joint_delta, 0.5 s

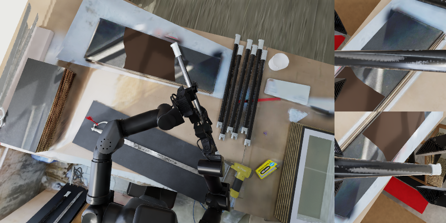R joints -26 -25 24 -125 -2 60 18, 600 -87 224, 83 40 -38, 54 -75 39, 32. L joints 81 166 91 -68 -27 10 -73, 693 18 307, 63 3 -78, -53 74 -40, 59. Camera 417 52 1190, 11 4 -99, 31 -95 0

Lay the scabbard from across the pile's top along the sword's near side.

R497500498498499495501468 L500500500500500500500501
